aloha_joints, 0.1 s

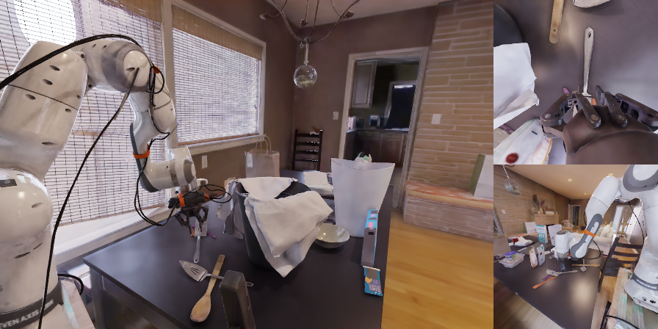R joints 5 24 14 -130 -36 155 -2, 516 183 61, 14 -11 -98, -79 59 -18, 39. Camera 14 -598 537, 70 69 -21, 70 -71 2
[0.092, 0.418, 0.242, -2.270, -0.636, 2.713, -0.027, 0.44]

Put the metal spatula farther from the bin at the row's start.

[0.129, 0.518, 0.184, -2.222, -0.691, 2.763, 0.027, 0.45]
